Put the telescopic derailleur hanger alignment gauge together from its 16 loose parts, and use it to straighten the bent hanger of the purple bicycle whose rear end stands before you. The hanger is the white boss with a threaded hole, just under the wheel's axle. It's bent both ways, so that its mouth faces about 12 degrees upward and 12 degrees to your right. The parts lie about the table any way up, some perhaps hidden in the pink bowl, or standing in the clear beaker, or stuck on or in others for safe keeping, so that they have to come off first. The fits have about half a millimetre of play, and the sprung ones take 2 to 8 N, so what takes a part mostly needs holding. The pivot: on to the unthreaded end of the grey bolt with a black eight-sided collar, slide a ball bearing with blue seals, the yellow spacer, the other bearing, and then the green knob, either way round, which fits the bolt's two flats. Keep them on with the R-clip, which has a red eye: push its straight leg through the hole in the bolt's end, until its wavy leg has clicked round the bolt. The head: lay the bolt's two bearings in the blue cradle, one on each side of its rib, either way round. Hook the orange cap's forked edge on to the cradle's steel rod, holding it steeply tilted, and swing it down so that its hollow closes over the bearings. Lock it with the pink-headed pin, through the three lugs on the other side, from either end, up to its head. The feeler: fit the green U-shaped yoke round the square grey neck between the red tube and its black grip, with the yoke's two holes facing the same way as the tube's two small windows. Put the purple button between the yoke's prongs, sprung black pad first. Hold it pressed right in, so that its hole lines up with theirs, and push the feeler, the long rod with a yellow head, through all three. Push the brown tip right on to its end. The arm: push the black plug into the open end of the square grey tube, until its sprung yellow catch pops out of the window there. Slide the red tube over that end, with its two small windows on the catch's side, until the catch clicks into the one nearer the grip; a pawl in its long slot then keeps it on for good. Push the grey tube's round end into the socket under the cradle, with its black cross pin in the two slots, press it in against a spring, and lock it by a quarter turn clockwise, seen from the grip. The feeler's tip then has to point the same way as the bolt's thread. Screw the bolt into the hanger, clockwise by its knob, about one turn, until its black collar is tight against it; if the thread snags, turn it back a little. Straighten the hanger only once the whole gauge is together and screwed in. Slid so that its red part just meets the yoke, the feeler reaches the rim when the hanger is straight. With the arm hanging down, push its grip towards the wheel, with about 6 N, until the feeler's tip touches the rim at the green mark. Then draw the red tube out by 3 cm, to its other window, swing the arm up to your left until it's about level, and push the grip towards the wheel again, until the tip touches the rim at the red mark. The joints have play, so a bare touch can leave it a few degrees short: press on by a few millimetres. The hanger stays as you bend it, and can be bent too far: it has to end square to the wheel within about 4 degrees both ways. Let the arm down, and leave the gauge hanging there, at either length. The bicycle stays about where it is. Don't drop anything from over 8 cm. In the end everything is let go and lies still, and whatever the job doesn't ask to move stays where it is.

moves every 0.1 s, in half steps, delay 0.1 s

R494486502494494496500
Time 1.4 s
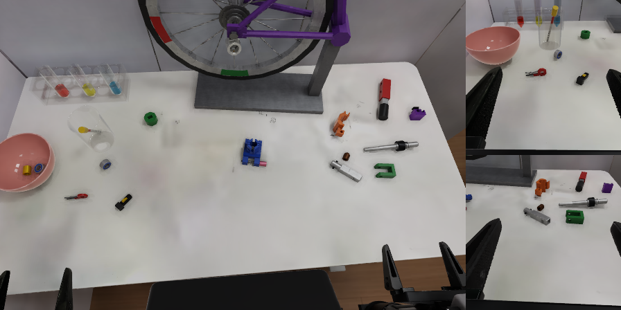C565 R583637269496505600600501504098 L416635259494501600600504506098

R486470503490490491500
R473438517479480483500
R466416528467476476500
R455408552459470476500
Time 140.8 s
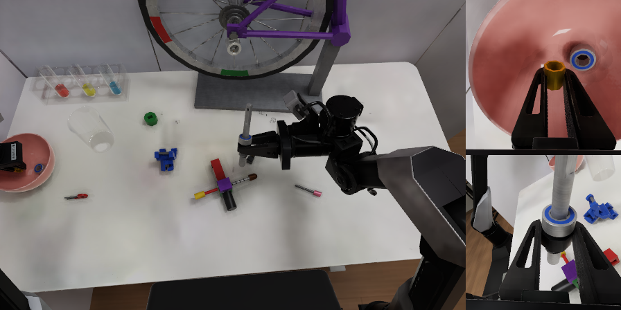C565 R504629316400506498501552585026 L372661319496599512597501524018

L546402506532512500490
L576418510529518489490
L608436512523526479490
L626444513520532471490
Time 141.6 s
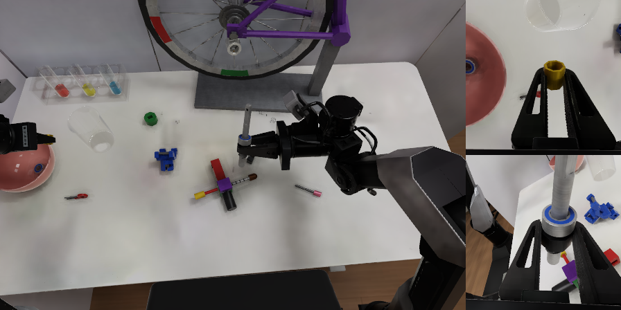C565 R504629316400506498501552586026 L407636324530586541595471491018

L632450511522532471490
L632448511522532469490
L632450509520534469490
L632454511520534469490
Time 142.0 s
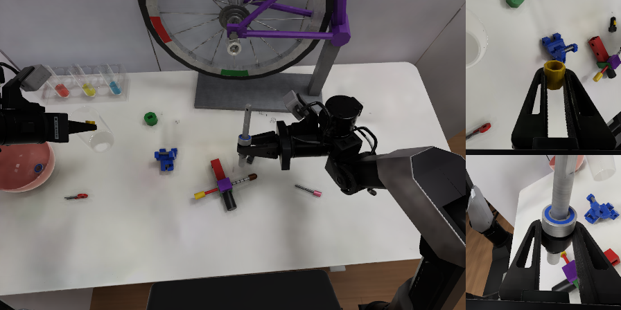C565 R504629316400506498501552586026 L433627327557570542582453466018

L632454513518534469490
L632454511518534469490
L632456513520532469490
L632452511522532467490
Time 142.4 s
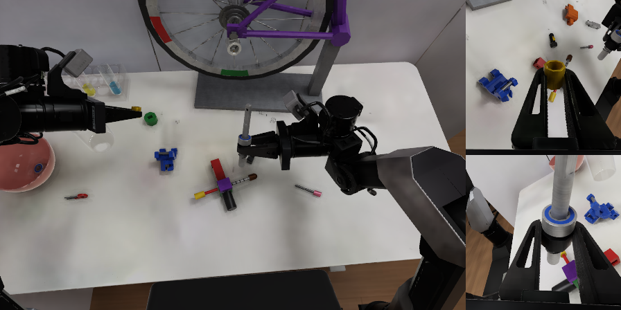C565 R504629316400506498501552586026 L459617330580550534559443444018

L634452509522534467490
L632456509520534469490
L632460511518534469490
L632454511520534469490
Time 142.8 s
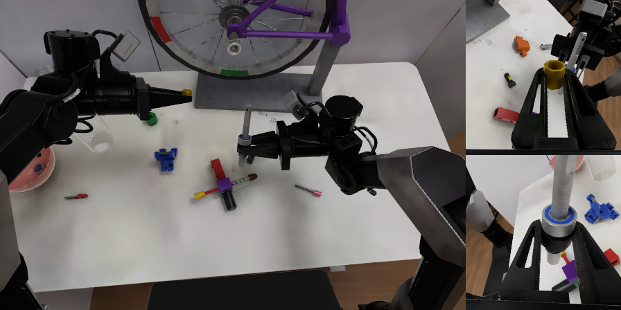C565 R504629316400506498501552586026 L484608332595526519531441426018

L624456508520532471490
L614460508519530473490
L574484496515520481490
L541508484511510489490
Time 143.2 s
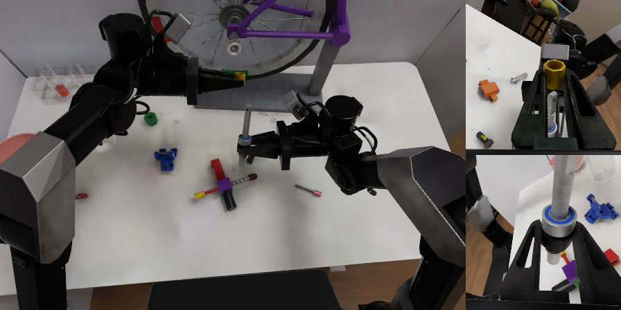C565 R504629316400506498501552586026 L507601334600505501503447415018

L515520481502504496490
L501516484
L497506488
L496498492
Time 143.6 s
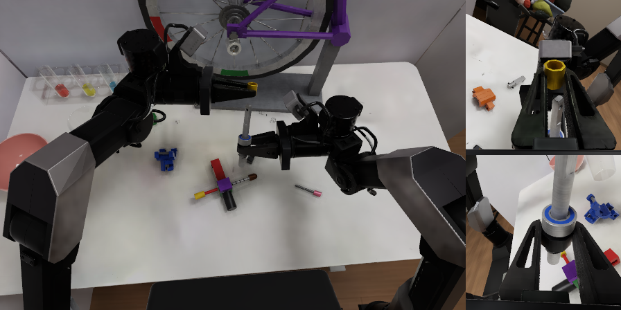C565 R504629316400506498501552586026 L510606331600502498499449414018

L498494494
L498490496
L498488498
L498488498
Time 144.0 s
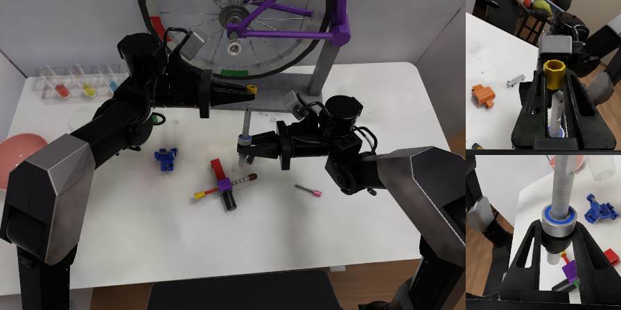C565 R504629316400506498501552586026 L510607331600502498499449414018

L498490498
L498492498
L500494498
hold
hold
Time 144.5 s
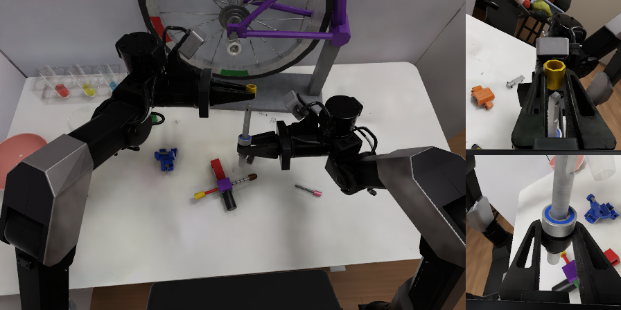C565 R504629316400506498501552586026 L510606331600502498499449414018

hold
L498502498
L498502494
L498506492
L498510492
L500510496
L502506498
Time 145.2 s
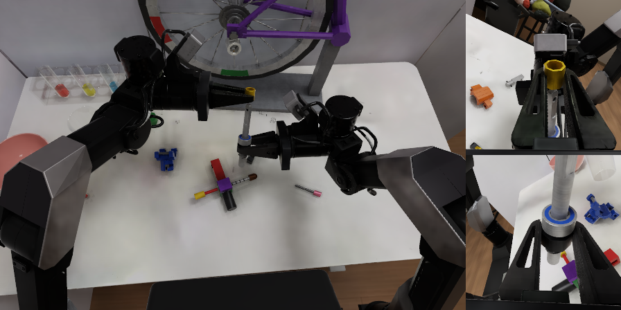C565 R504629316400506498501552586026 L509606329600502498499449414018

hold
hold
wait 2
L500504498502498500490
L500508496
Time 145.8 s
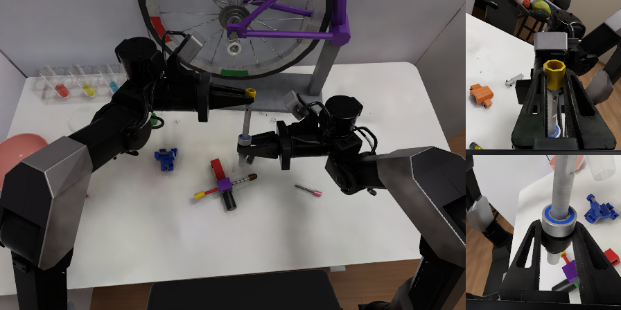C565 R504629316400506498501552586026 L509607329600502498499449414018

L498508494
L500508494498500500490
L498508494
L498510494
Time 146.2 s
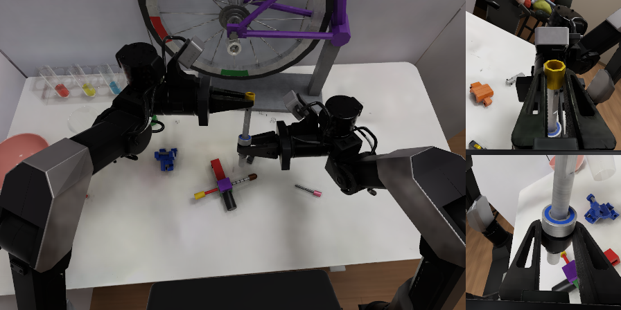C565 R504629316400506498501552586026 L509609328600502499500449414018

L498508494498500500490
L500508496
L500504498
hold
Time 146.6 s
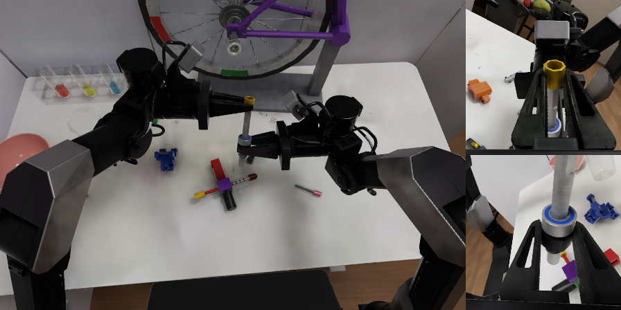C565 R504629316400506498501552586026 L509610327600502498500448414018

hold
hold
L500506496
L498512494
L497526484
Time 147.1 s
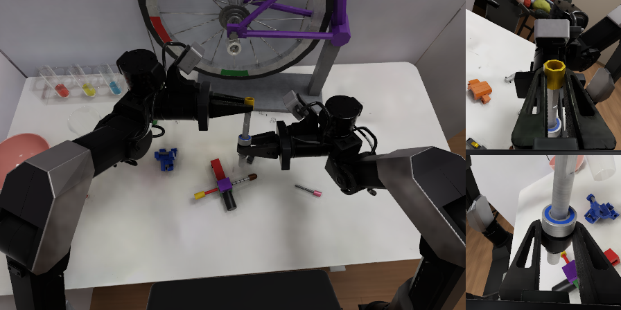C565 R504629316400506498501552586026 L509611327600502499500448414018

L497538478
L497544476
L497538478
L497530482
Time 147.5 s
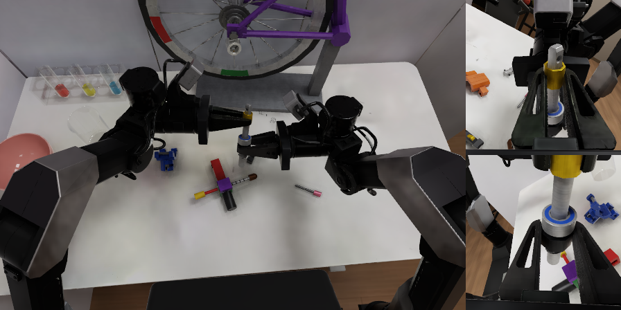C565 R504629316400506498501552586026 L508617323600502499500449414018

L499520490
L498516492
L500514492502500500490
L500514492
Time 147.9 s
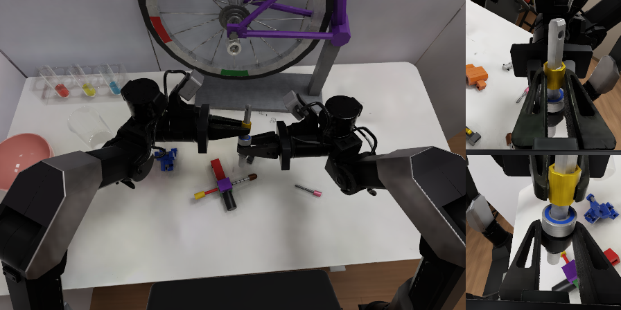C565 R504629316400506498501552586026 L508621321600502499500449414018

L500512494502500500490
L500512494
L500512494
L500512494
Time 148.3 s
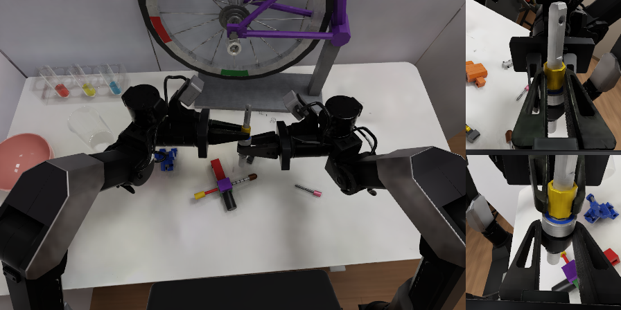C565 R504629316400506498501552586026 L508623320600502499500449414018

L500504498
L498500500
hold
hold
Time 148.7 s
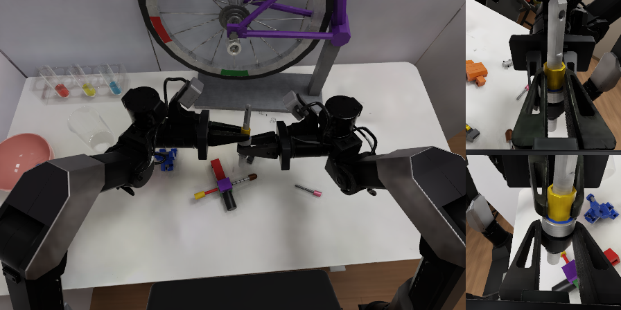C565 R504629316400506498501552585026 L508623319600502499500449414018

hold
hold
L500502500502502500514
L500502500500502500509
L500502500500502500506
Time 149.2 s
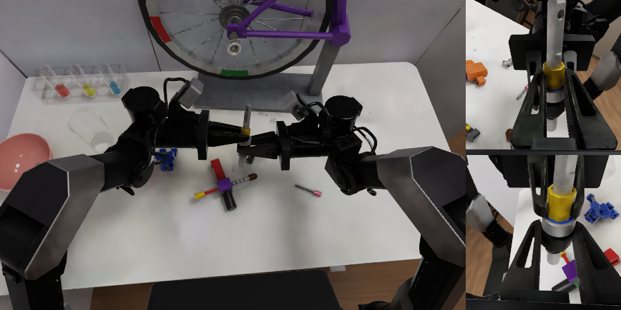C565 R504629316400506498501552585026 L508623319600502498500450414023

hold
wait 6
L486500501
L470500500
L442504503496492506500
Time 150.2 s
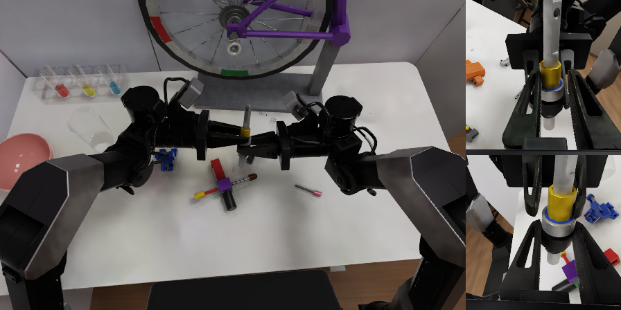C565 R504629316400506498501552586026 L507623319600502497498450413026

L422506504491488510500
L398510503483474517507
L382518506477462527507
L370524501470456530508
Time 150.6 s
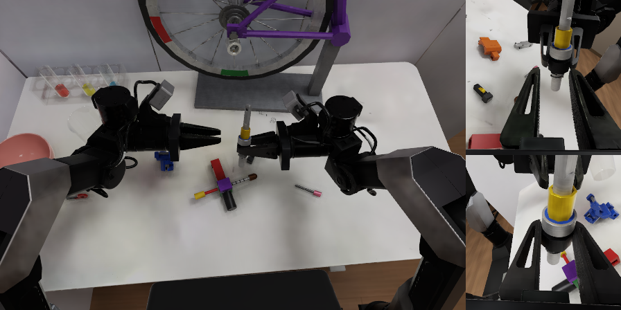C565 R504629316400506498501552586026 L491627320599512508514443419030

L364522501468454532505
L362524501468454532507
L362522501470454532505
L362522503472454533506
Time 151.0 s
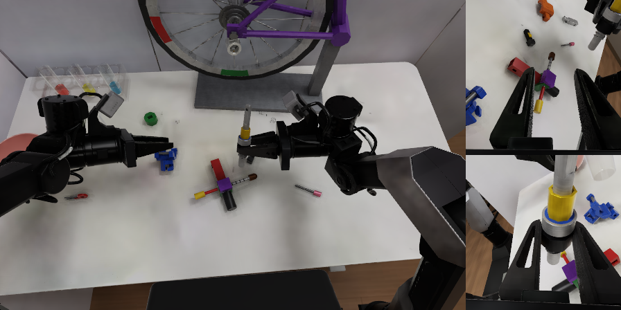C565 R504629316400506498501552586026 L465634320586539532550435443039

L362520501472454533500
L362524503470454532506
L364526503468456532505
L364526503470456532505
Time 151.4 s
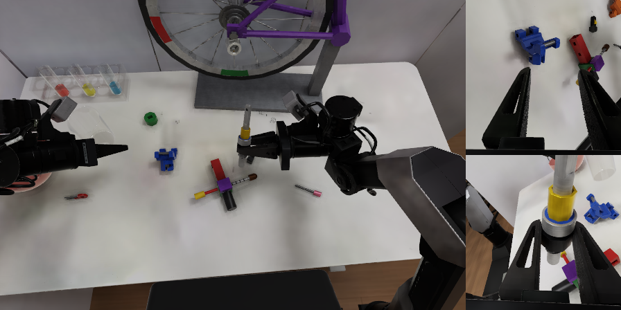C565 R504629316400506498501552586026 L438640321561566544578442477047

L362528503470454532500
L362530501468454532500
L364528501468454532500
L364528501470454532500
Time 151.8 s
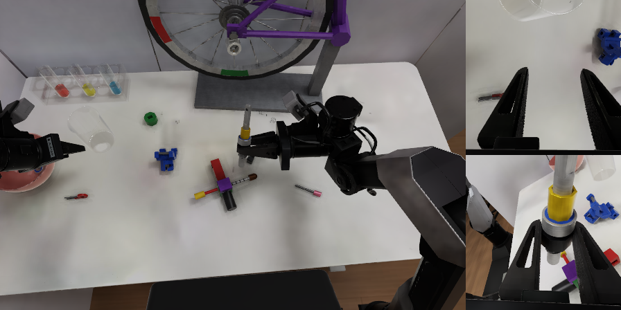C565 R504629316400506498501552586026 L411645321529586541592463515050

L364530501470456530500
L376528502472460529500
L386528502475462527500
L428538502479476513500
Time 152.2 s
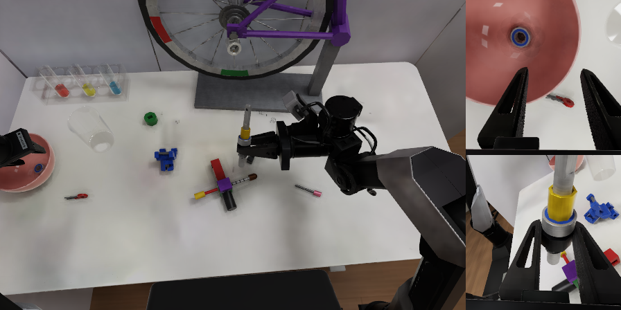C565 R504629316400506498501552586026 L385651320498596526588489547050

L460548502482488503500
L486544499486494497500
L498534500492498496500
L500522498494500496500
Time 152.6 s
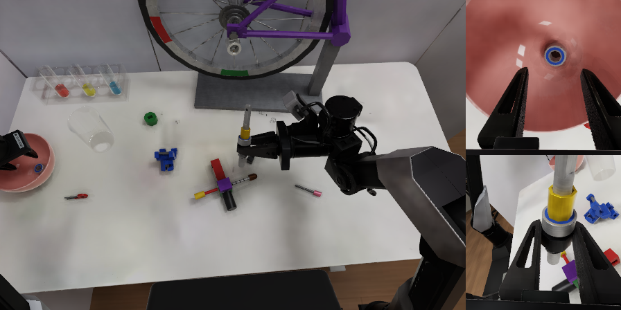C565 R504629316400506498501552586026 L378659321493599515584497554050

L500516498
L498510500
L500504500
L500502500
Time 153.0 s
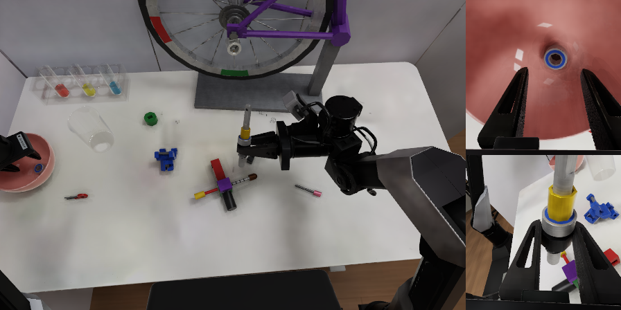C565 R504629316400506498501552586026 L378661321495599514584497554050

L500502498
hold
L500504500500504494488
L500510498499508490488
L498524496497516480490
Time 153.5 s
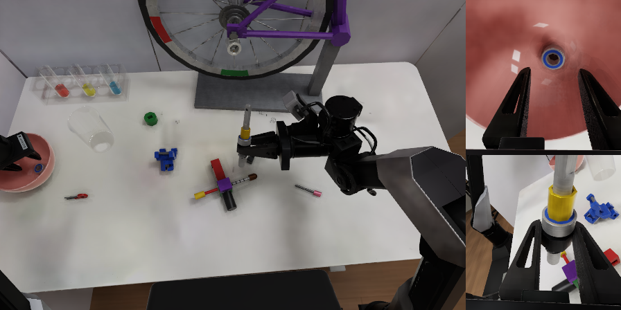C565 R504629316400506498501552586026 L378662321498599514585495552042

L500532496498524470500
L498536496497518474500
L496534498497512480500
L502526500499508490500
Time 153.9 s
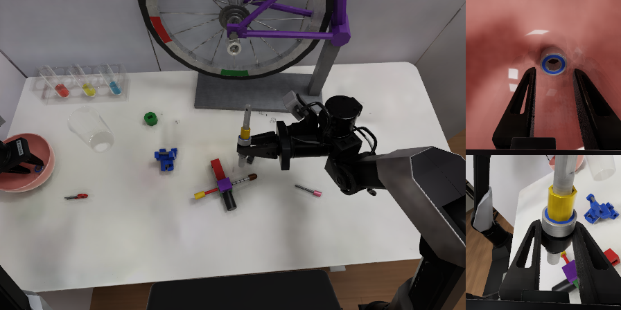C565 R504629316400506498501552586026 L379667321517598512589480540036

L506522504
L506516502
L506512498
L504506498
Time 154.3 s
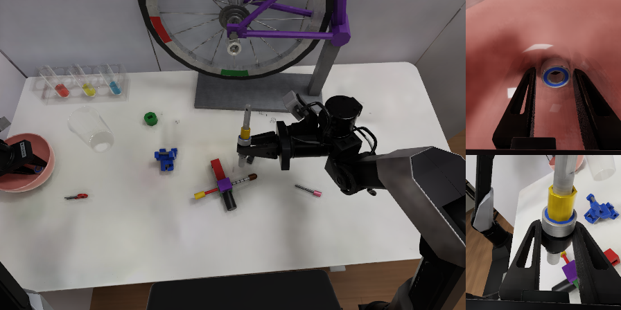C565 R504629316400506498501552586026 L379670321519597512590477537036

L502506496
L502506496498500498465
L502506496498500498465
L502504498498500500476
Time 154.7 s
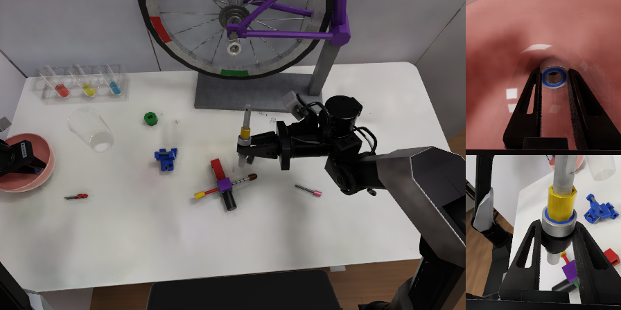C565 R504629316400506498501552586026 L379671321520597512590477537025

L502504498498500500476
L502504498498500500476
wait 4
R494510502508500492490 L500486500502500500490
R490520505517500483490 L498468498504500502490
R476542507530498466490 L496440500510500505490
R464560508545496452490 L494418504518500507490
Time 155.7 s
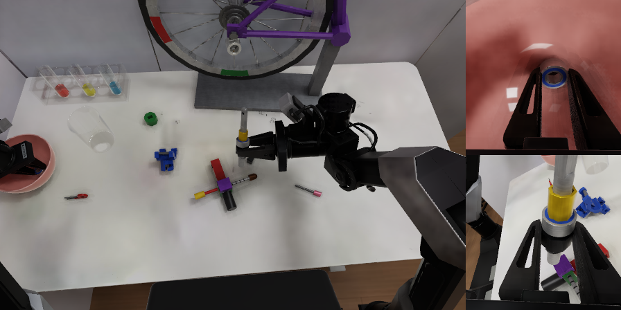C565 R503633317401516500506542591026 L380670320520597511590477538025

R456568506549494446490 L497392510531502514490
R450570503551494445490 L506384508537504516490
R450572501549494444490 L542398502536516510490
R450572497545492448490 L574416498530528504490
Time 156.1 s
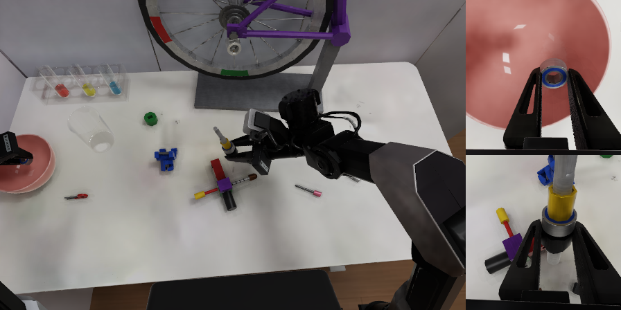C565 R497645321415550513514499599026 L381653321514595527592477532025

R462554492530494464490 L610438494520540497490
R473538489515496479490 L627450493518546495490
R484522491507496490490 L633454491518548495490
R492508496 L633454489516548495490
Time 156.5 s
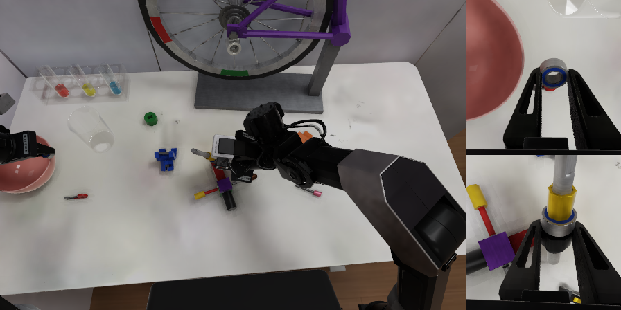C565 R491655320428565522509477597026 L403644320526591533596472503025

R498504500 L633452491518550495490
L635452491518550495490
L635456489516550495490
L635456491516550493490
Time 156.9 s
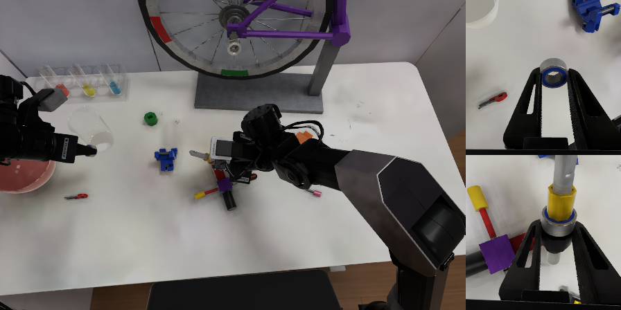C565 R490655320428565522508476597026 L429638318540587529590469468025

L635456493516548493490
L635454493518548493490
L633458493517550491490
L627458493517548491490
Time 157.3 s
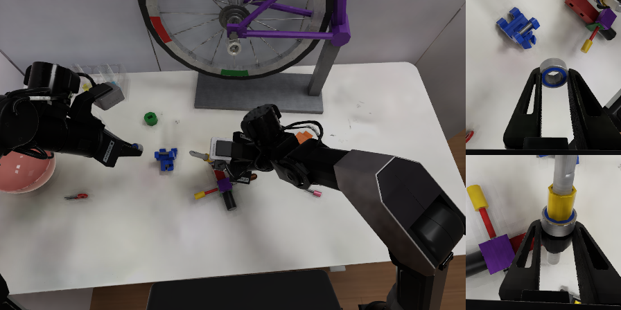C565 R490656320428566522508476597026 L455632316553582520572469438025

L598474499512534493490
L576486502510522495490
L546504506508510498490
L526516507506502500490
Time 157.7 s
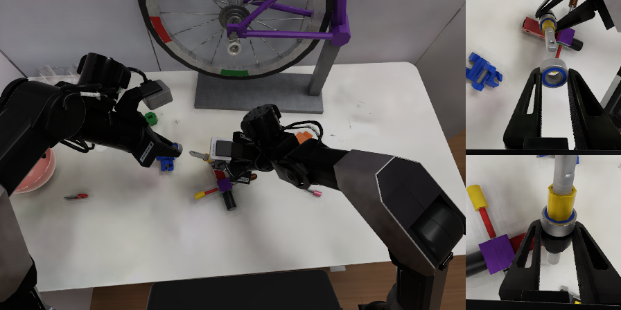C565 R490656320428566522508476597026 L474630315559579512556470423025

L514512507
L508506502
L504494504
L500490504
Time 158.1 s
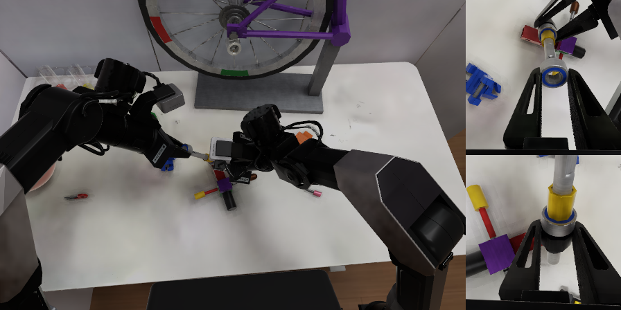C565 R490656320428566522508476597026 L477633316559580513556471422025

L498488504
L498488504
L498488504
L498488504
L498490502
L498492502
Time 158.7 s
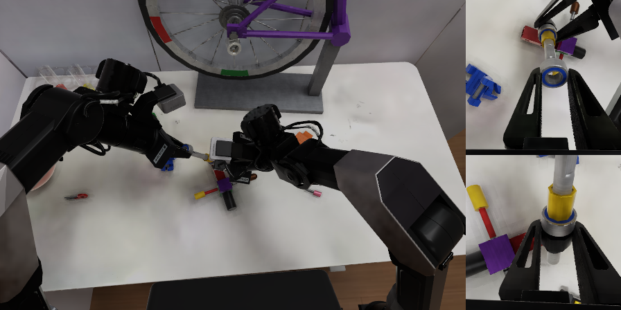C565 R490656320428566522508476597026 L477634316559580513556471422025

L498494502
L498496500
hold
hold
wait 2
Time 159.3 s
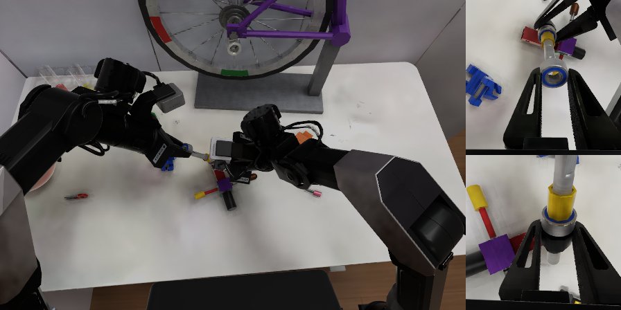C565 R490656320428566522508476597026 L477633316559579513556472422025

L496498500
L490496499504500502490
L496502500
L504506500
L506512498
L502508498
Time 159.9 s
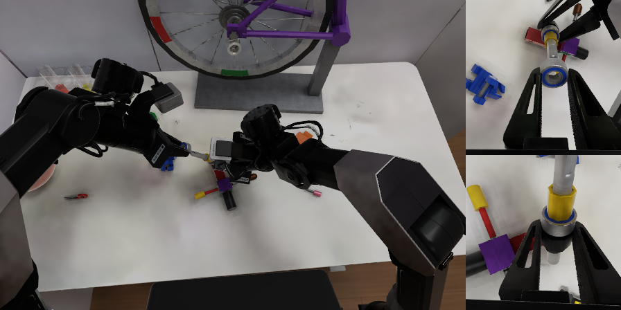C565 R490656320428566522508476597026 L477633316559579516556474421025

L502504498
hold
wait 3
L502502500
L504504498
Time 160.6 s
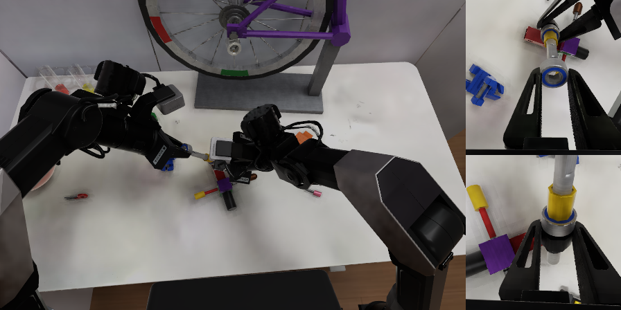C565 R490656320428566522508476597026 L477634316559580515556474422025

L506508496498500498490
L508510496496502498490
L506508498
L508508500
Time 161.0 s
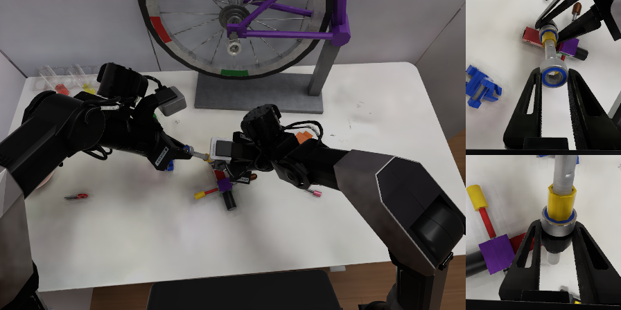C565 R490656320428566522508476597026 L478635316559579515556473422025

L508512500496502498490
L508512502
L506514502
L504508502
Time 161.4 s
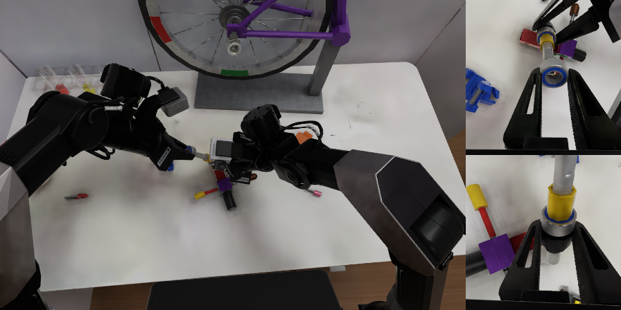C565 R490656320428566522508476597026 L479635316560579514555472421025

L504506500
L502506500
L502506500
L502506500
L502506500
L502506500
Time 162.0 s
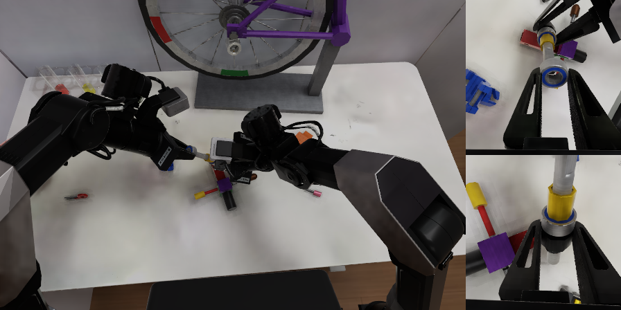C565 R491656320428566522508476597026 L479636316560579514555472422025

R498496502 L502504500
R498496502
R498496502
R498494502
R498494502
R498496502
R498496502
R498496502
R498496502 L504508502
L506514502
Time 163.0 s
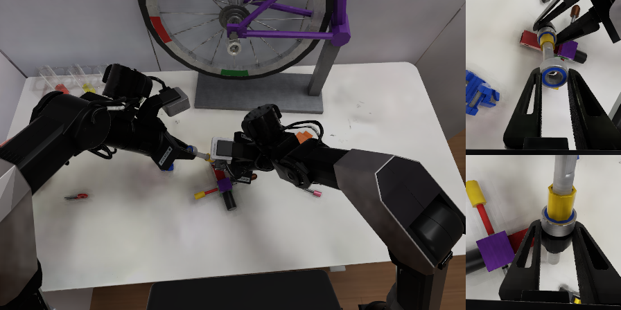C565 R491657321429566522508477597026 L479636316560579514555471421025

L514526503
R496496498 L520536503
R492492496 L520534501
R488486493 L522534499498502502490
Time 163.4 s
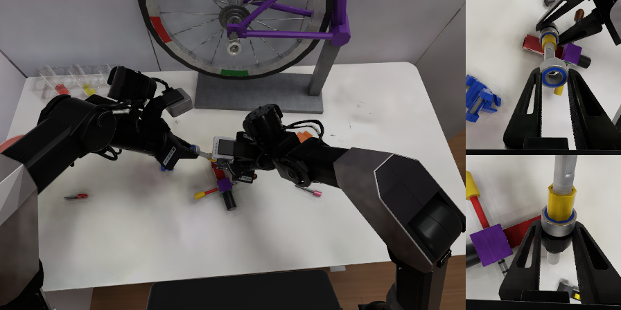C565 R493659321431568523510477597026 L481638318560578515556472422025

R484480493504496506490 L524532499
R482476493504494506490 L522532497498502502490
R478472493506494508490 L522530497
R474470493505492510490 L520528497498502502490
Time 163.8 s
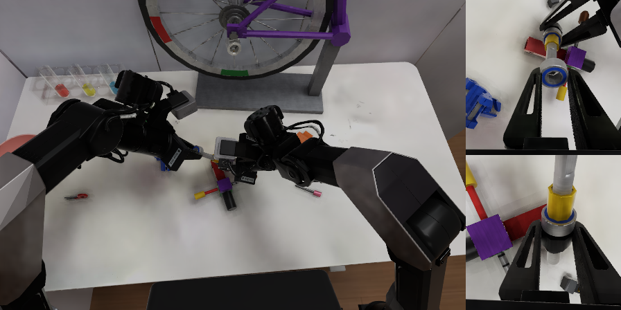C565 R495661322433571523511479597026 L482641319559579517557474422025

R472466493507492510490 L522526497
R472464493507492510490 L522528495
R470462490507492512490 L518520495496506498490
R468460490507490512490 L514514493498506498490
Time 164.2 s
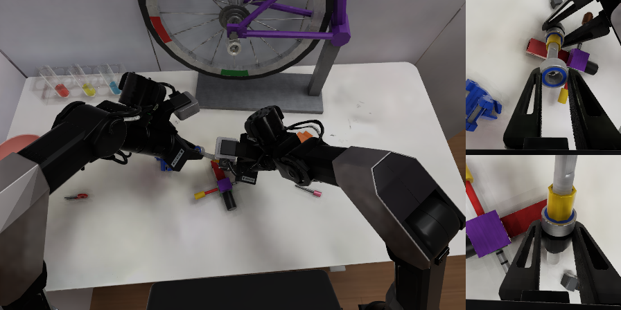C565 R495662322434572523512480597026 L482642319558579518559475423025

R468460490507490512490 L514514493
R468460490509490513490 L514514493
R468460492509490513490 L514514493496504498490
R468460492509490513490 L514514495
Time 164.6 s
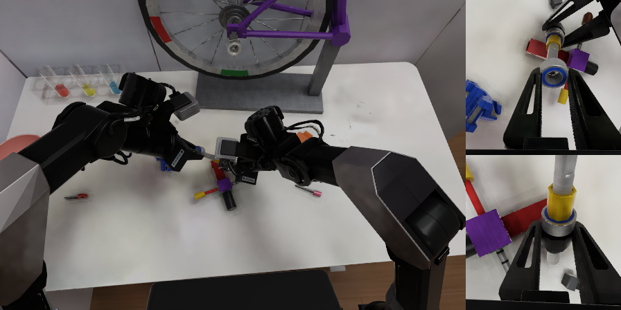C565 R495662322434572523512480597026 L482642319558579518558475423025

R468460490507490512490 L514514495
R468460490507490512490 L514514495
R468460492507490512490 L514514495
R468460492509490513490 L514514495
R468460492509490513490 L514514495
R468460492509490515490 L514512495
R468460492509490515490 L514514495
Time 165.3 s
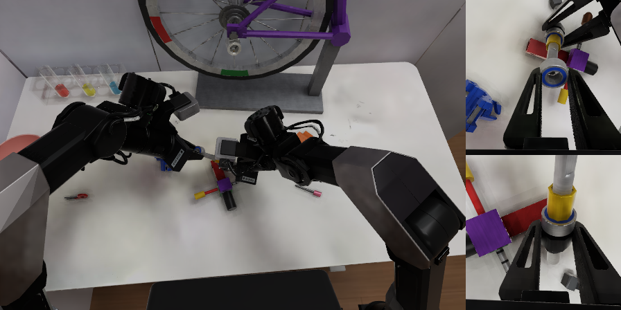C565 R495662322434572523512480597026 L482642319559579518558474423025

R468460490507490512490 L514514495
R468460490507490512490 L514514493
R468460490507490512490 L514514493
R468460490507490512490 L514514495
